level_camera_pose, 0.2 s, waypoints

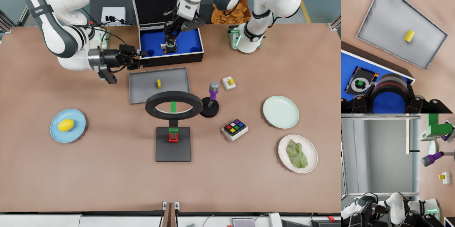R -113 586 452, 100 0 1, 0 100 1, 54. L -5 662 638, -35 94 -1, -77 -29 -57, 57. Camera 943, -1 94 33, 100 1 0
R472646363600500501500600501054 L499665409465594499423471443057

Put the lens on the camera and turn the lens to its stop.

R472647363600500501500600501054 L497672417475597502429483432017
